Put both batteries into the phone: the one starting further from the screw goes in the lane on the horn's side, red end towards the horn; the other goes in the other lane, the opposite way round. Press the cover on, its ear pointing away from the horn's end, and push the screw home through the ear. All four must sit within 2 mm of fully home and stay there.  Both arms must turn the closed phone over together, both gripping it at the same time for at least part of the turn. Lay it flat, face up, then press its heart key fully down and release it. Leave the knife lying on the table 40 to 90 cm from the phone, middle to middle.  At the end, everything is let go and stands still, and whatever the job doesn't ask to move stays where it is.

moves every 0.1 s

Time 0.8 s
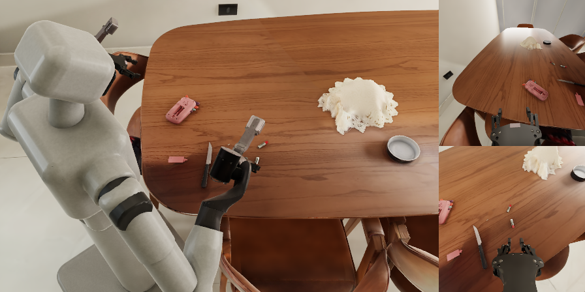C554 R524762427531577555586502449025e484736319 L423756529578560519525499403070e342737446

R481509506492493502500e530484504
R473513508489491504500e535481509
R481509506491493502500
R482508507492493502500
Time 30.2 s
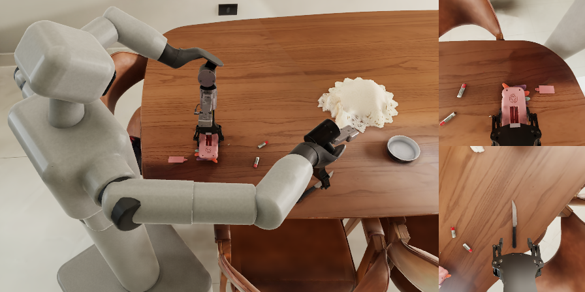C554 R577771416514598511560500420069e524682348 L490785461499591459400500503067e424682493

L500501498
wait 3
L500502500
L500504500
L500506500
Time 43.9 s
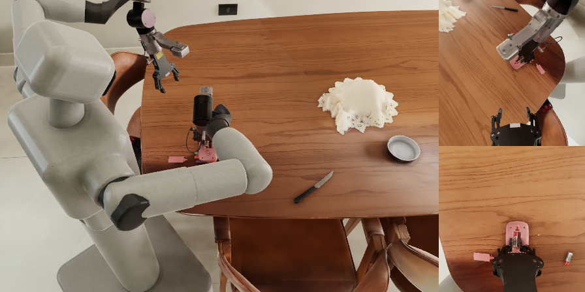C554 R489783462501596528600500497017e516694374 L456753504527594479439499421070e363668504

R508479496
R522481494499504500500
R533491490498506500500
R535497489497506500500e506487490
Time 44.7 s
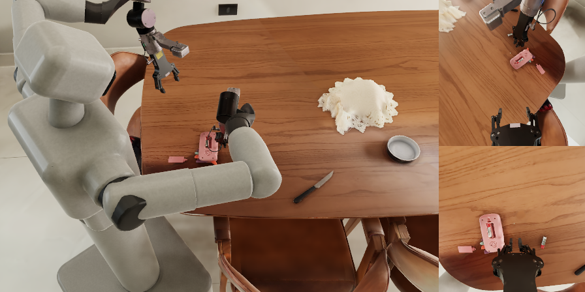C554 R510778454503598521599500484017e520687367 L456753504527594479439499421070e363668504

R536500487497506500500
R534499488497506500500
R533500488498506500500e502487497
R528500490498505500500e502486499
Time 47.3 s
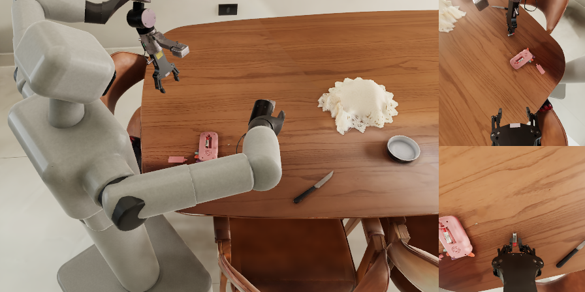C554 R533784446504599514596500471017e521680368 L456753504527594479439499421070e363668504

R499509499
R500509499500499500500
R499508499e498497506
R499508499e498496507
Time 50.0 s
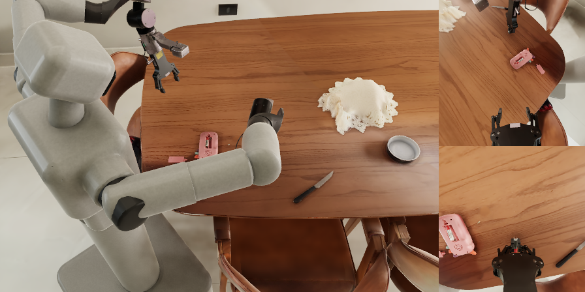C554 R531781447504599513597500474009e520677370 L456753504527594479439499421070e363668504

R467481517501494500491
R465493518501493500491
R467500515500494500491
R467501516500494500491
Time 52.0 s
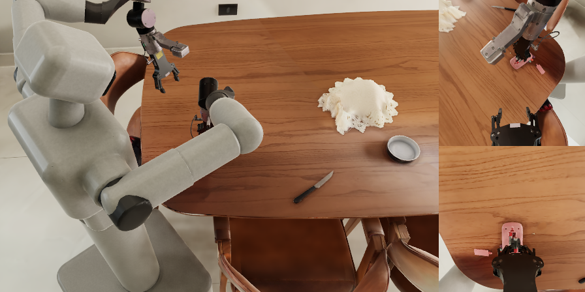C554 R492779465501599514600500497009e510676388 L456753504527594479439499421070e363668504

Re502505498
hold
hold
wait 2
R501502500
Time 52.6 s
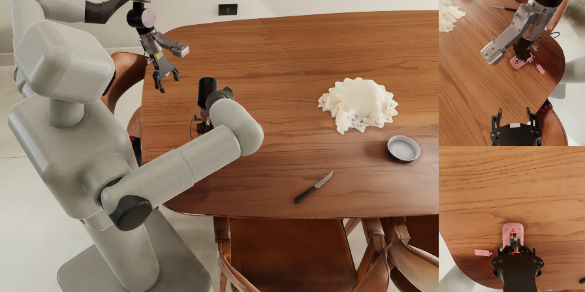C554 R492779465501599514600500497009e511677388 L456753504527594479439499421070e363668504

R500505499
R500507499
R500508499
R500508500
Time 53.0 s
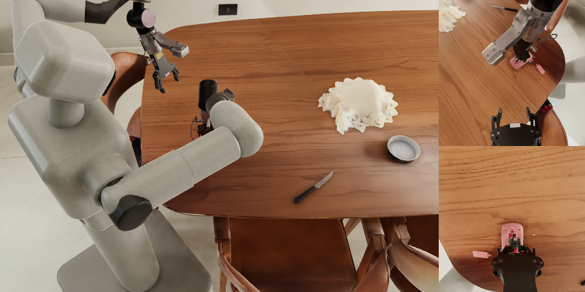C554 R492781465501599514600500497009e511679388 L456753504527594479439499421070e363668504

R499507500
R498506500
R498505500
R499503500
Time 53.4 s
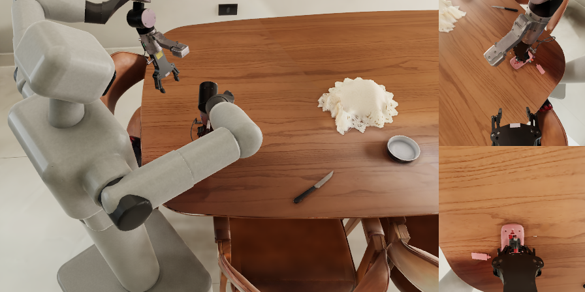C554 R492783465501599514600500497009e510680389 L456753504527594479439499421070e363668504

hold
hold
hold
R499501500500500500514
R499500500500500500507
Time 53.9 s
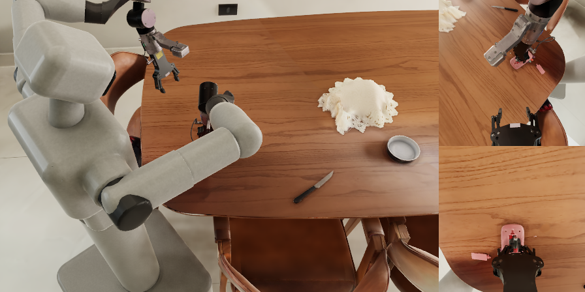C554 R492783465501599514600500497014e510680389 L456753504527594479439499421070e363668504

R499495500500500500505
R499490499
R500491500
R501495501
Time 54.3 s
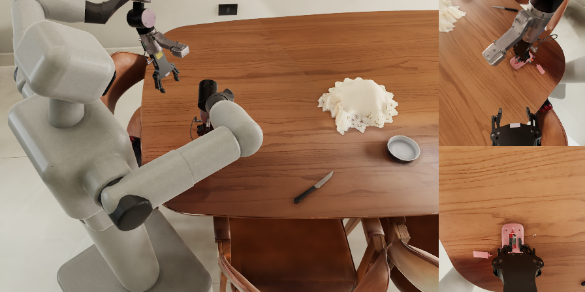C554 R492781465501599514600500497017e510679388 L456753504527594479439499421070e363668504

hold
hold
R497502499500500500483
R495506499500500500483
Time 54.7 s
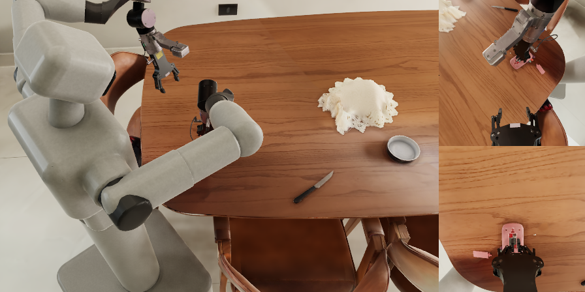C554 R492781465501599514600499497004e510679388 L456753504527594479439499421070e363668504

R493508498500500501492
R495509498
R498510499
R500509500
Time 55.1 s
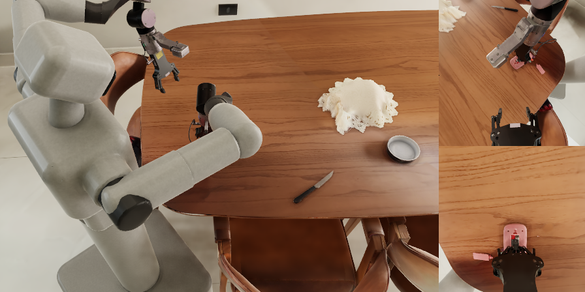C554 R490784465500599515600500497000e510681389 L456753504527594479439499421070e363668504

R500506500
R500506499
R500507498e501509498
R500508498e501510498
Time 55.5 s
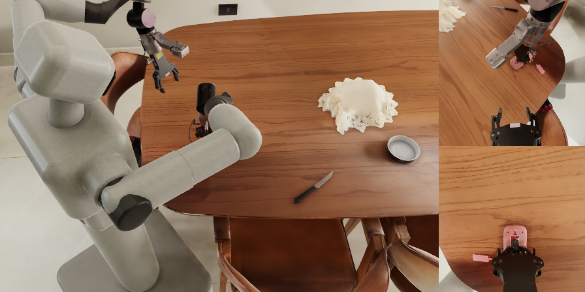C554 R490785465500599515600500497000e510682389 L456753504527594479439499421070e363668504

R499509497
R500500500
R500500500500500500500
R500500500
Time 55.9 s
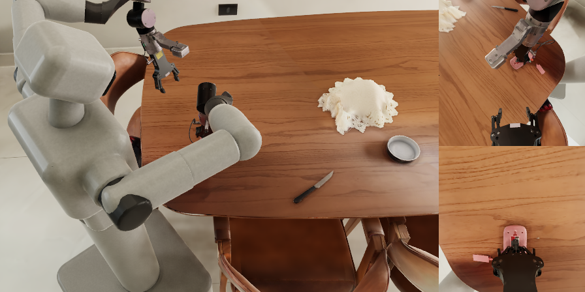C554 R490784466500599515600500497000e510682389 L456753504527594479439499421070e363668504

R500500499
hold
R500490499
R500481500
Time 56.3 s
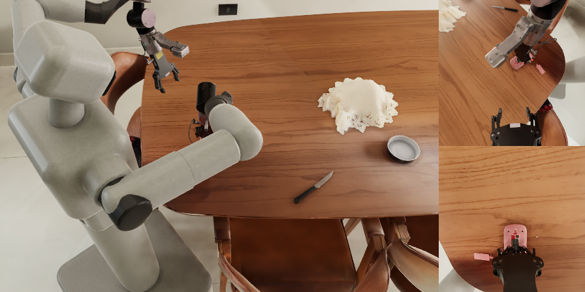C554 R490782465500599515600501497000e511681388 L456753504527594479439499421070e363668504

R501484502
R501494501
hold
hold
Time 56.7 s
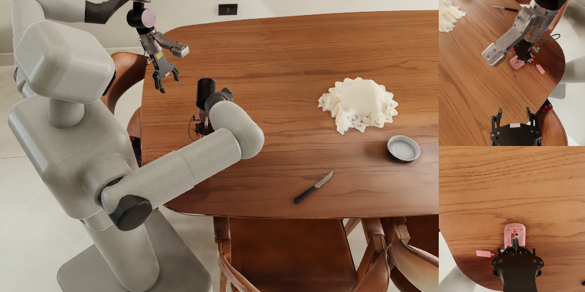C554 R490780465500599515600500497000e511680388 L456753504527594479439499421070e363668504

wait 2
R500504499
R500508498
R500511497
R499510498
R500509499
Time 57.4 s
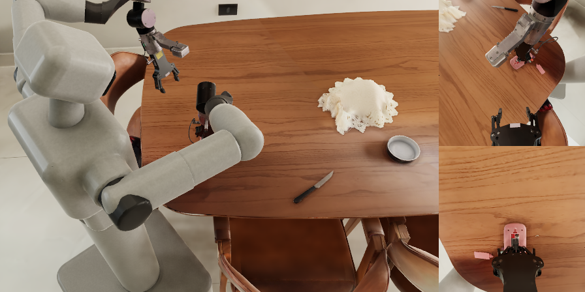C554 R490783465500599515600500497000e511681387 L456753504527594479439499421070e363668504

R500510500
R499509500
R499506500
R499506499
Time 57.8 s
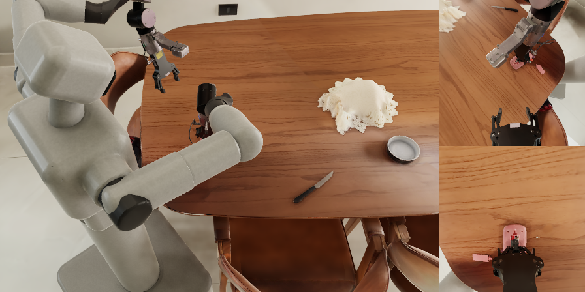C554 R491784465500599516600500497000e511682388 L456753504527594479439499421070e363668504

R499507498
R499508498
R499509498
R499510498
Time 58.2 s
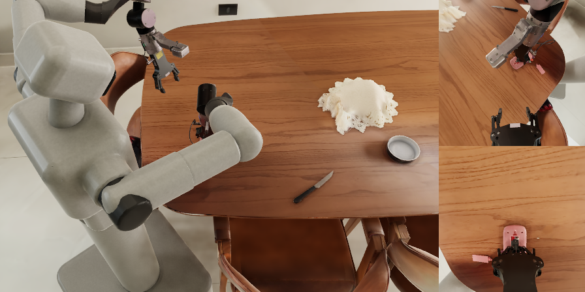C554 R491785466500599516600500497000e510683388 L456753504527594479439499421070e363668504

R500500500
R500500500
R500500500
R500500499
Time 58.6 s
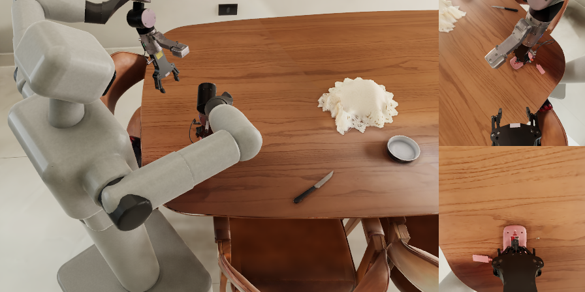C554 R491784466500599515600500497000e510682388 L456753504527594479439499421070e363668504

hold
R500491499
R500481500
R500484501
R501494502
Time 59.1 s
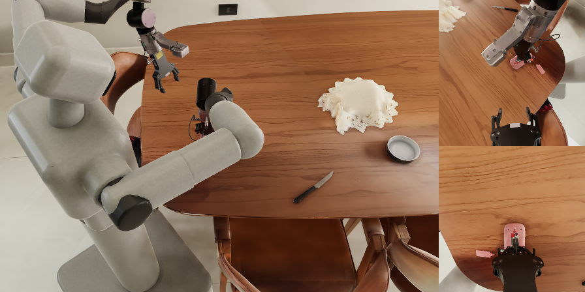C554 R491780465500599515600500497000e511679388 L456753504527594479439499421070e363668504

R500500500
hold
R499502496
R499503493
R499505491
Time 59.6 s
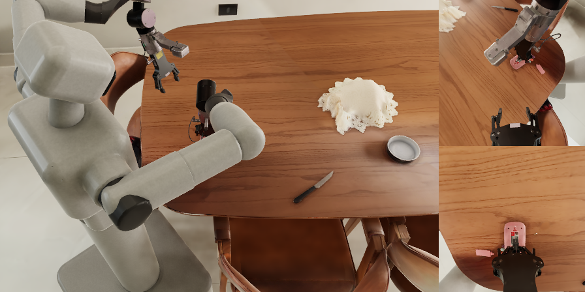C554 R490780464500599515600500497000e512679386 L456753504527594479439499421070e363668504

R499505490
R499505490
R499504492
R499506496
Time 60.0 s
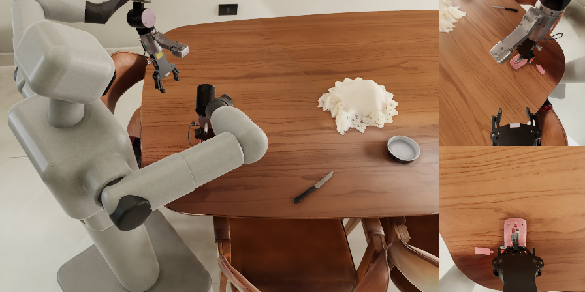C554 R490782461500599515600500497000e513680385 L456753504527594479439499421070e363668504

R499508498
R500507500
R500505501
R500503501
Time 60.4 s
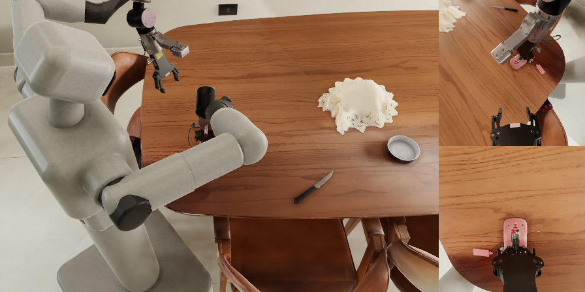C554 R490784461500599515600500497000e513681385 L456753504527594479439499421070e363668504

R499503501
R499503501
R499504501
R499504501
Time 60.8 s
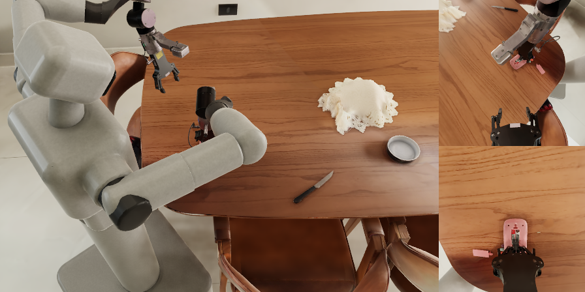C554 R490784461500599515600500497000e513681385 L456753504527594479439499421070e363668504

R499504501
R500505501
R500505500
R500505500
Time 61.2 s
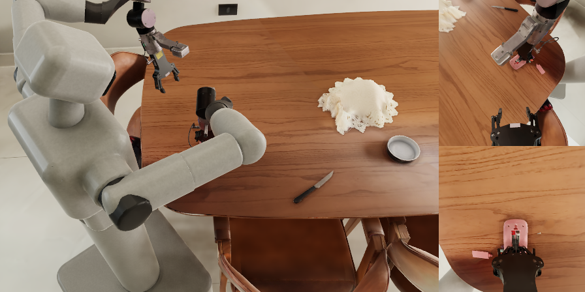C554 R490785461500599515600500497000e512682386 L456753504527594479439499421070e363668504

R500505499
R499506499
R499507499
R499508499e501508498
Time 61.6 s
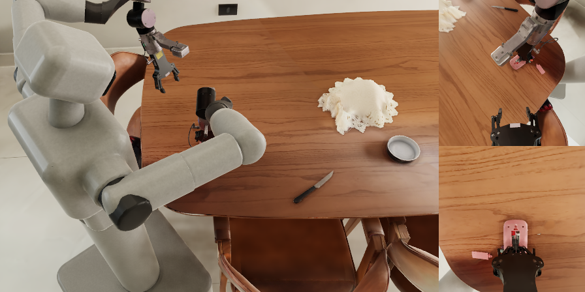C554 R490785462500599516600500497000e512682386 L456753504527594479439499421070e363668504

R500500500
R500500500
R500500500
R500500499
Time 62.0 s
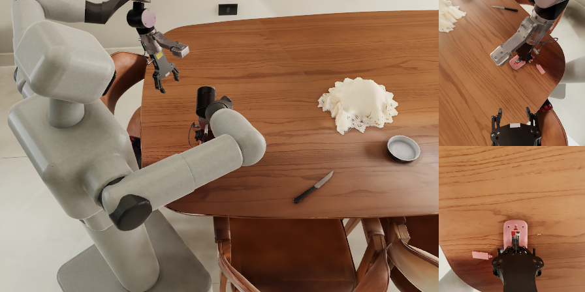C554 R490785462500599515600500497000e512683385 L456753504527594479439499421070e363668504

R500499499
hold
R500496499
R500491500
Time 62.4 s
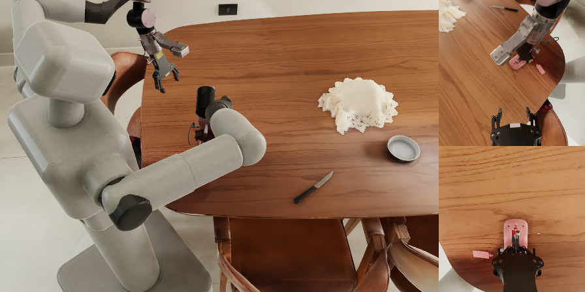C554 R490784462500599515600500497000e512683385 L456753504527594479439499421070e363668504

R501491505
R502494510
R501497510
R500497509
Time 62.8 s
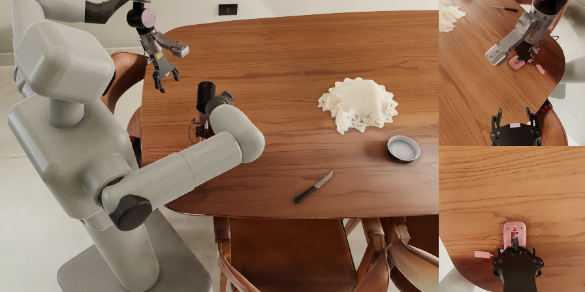C554 R490782464500599515600500497000e511682387 L456753504527594479439499421070e363668504

R500497508
R500497509
R501497509
R501498507
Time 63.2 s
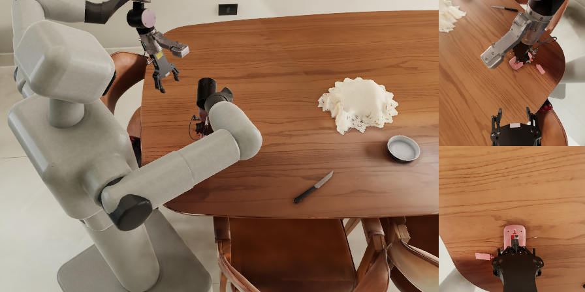C554 R491781467500599515600500497000e510682389 L456753504527594479439499421070e363668504

R500499503
hold
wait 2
R499503501
R499507502
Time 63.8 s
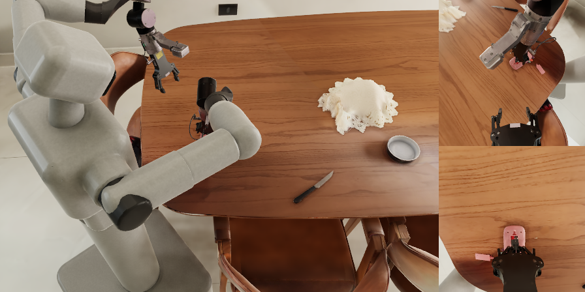C554 R491781468500599515600500497000e510682389 L456753504527594479439499421070e363668504

R498509502
R499507500
R499505499
R500504499
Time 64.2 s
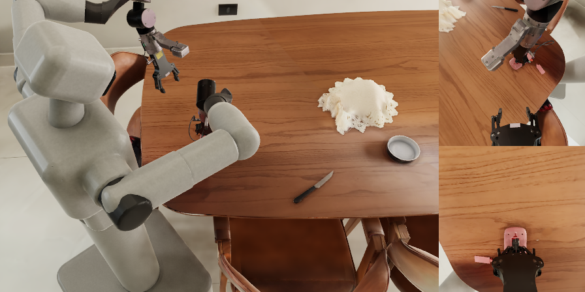C554 R490783468500599515600500497000e509683390 L456753504527594479439499421070e363668504

R500503499
R501503499
R501503499
R501504499
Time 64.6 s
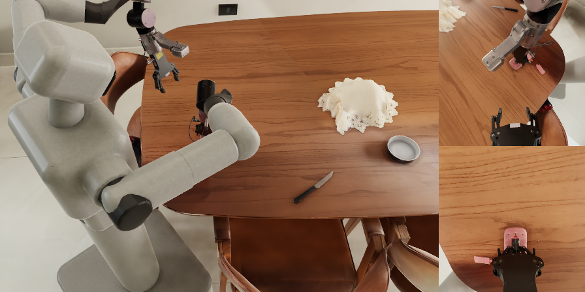C554 R490784468500599515600500497000e509684390 L456753504527594479439499421070e363668504

R501504498
R500505498
R501506498
R500507498
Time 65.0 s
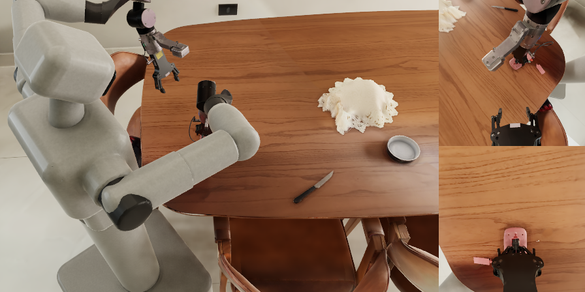C554 R490785468500599516600500497000e509684390 L456753504527594479439499421070e363668504

R500507497
R500507497
R500507498
R500507498
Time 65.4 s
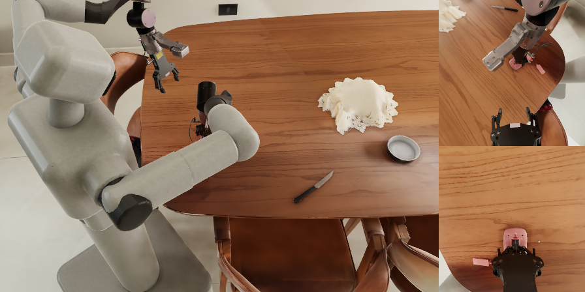C554 R490785468500599516600500497000e509685390 L456753504527594479439499421070e363668504

R500508497
R500509497
R500500500
hold
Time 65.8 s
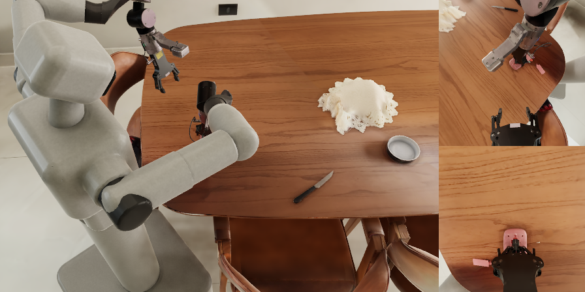C554 R490785469500599516600500497000e509685390 L456753504527594479439499421070e363668504

R500500499
hold
R500492499
R500484499
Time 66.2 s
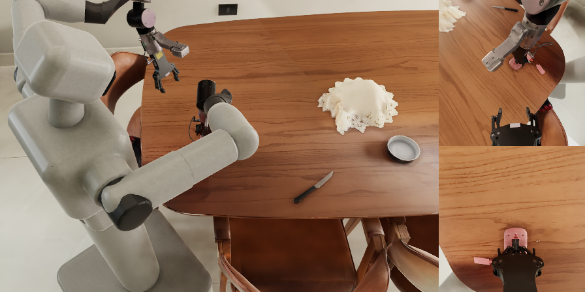C554 R490783468500599515600501497000e509684390 L456753504527594479439499421070e363668504

R501487501
R501495501
hold
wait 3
R498493498500496500533
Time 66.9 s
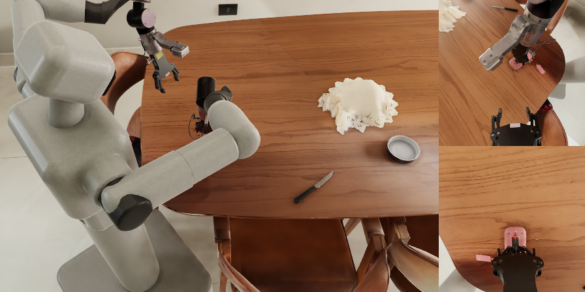C554 R490781468500599515600500498003e509682390 L456753504527594479439499421070e363668504

R495485496499492500533
R492488494498487500526
R489495493497483500507
R487500491496481499500
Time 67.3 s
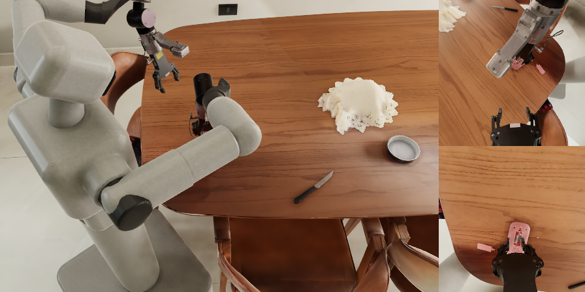C554 R487777466497599511598500518032e509678390 L456753504527594479439499421070e363668504

R487500491496481499500e492484510
R486500490496481499500e491481511
R490500491497481497500
R488501491497481497500
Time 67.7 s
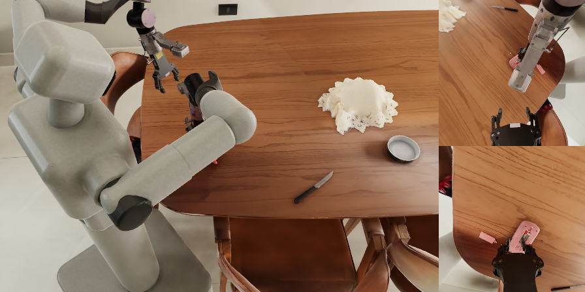C554 R481778462497600505590500544032e506673394 L456753504527594479439499421070e363668504

R488501490496481497500
R488500490496481497500
R488500491497481497500
R488501491497481497500
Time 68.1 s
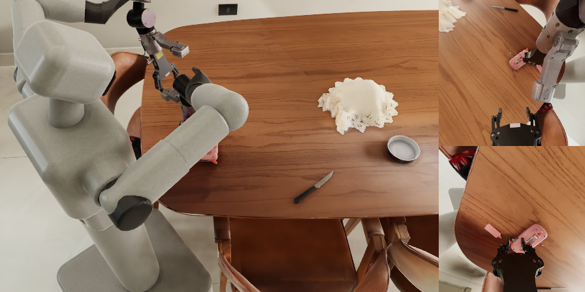C554 R476778458500600500575500567032e502667397 L456753504527594479439499421070e363668504

R488501490497481497500
R488501490498481497500e494497505
R489501490498481496500e497501503
R485501490497481497500
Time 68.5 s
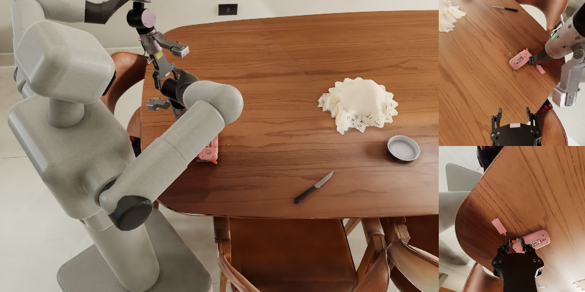C554 R472778454506600498554499584032e499665400 L456753504527594479439499421070e363668504

R484501490497481497500
R487501490498481496500e496501503
R488501490498481496500e501506501
R485502489498482498500
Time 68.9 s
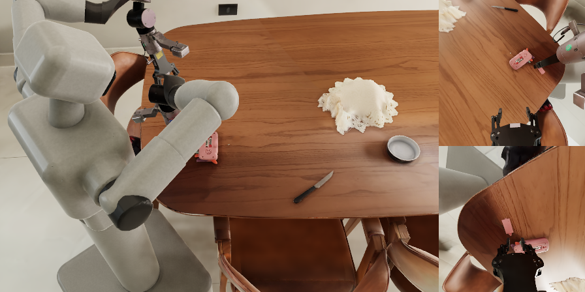C554 R467778451512599497529499596032e497665401 L456753504527594479439499421070e363668504

R486502491499484498500
R490502493499488498500
R492504495499493499500
R495506497500496500500
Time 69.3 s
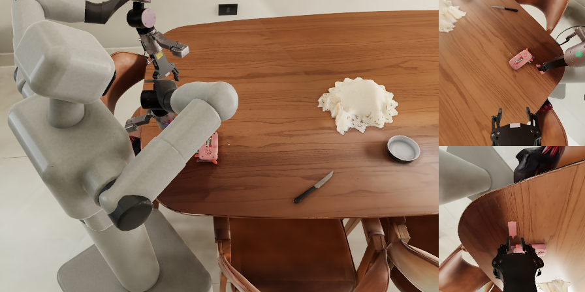C554 R464779449515599499514499599032e497667402 L456753504527594479439499421070e363668504

R495507497500496500500
R496508497500495499500e504515499
R496508496499495499500e505517499
R495506496
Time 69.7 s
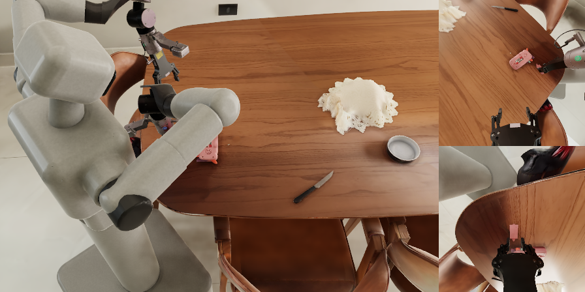C554 R463782448517599500508499600032e498671402 L456753504527594479439499421070e363668504

R497503498
hold
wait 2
R501503500
R501506500
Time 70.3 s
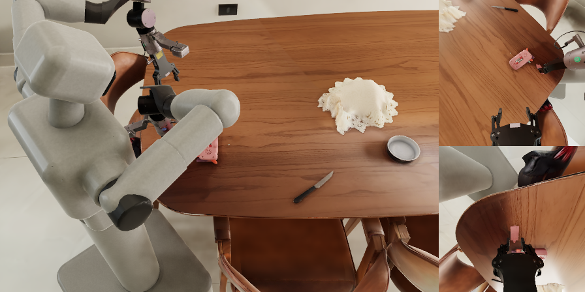C554 R463783448516599500508499600032e498673402 L456753504527594479439499421070e363668504

R502508499
R501508499e505516497
R501508500e506518496
R499509498
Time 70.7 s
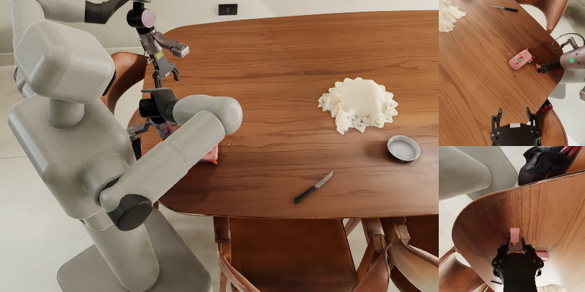C554 R463786447516599500508499600032e499677401 L456753504527594479439499421070e363668504

R500506499
R501506500
R501507501e503514497
R500507500e503516496
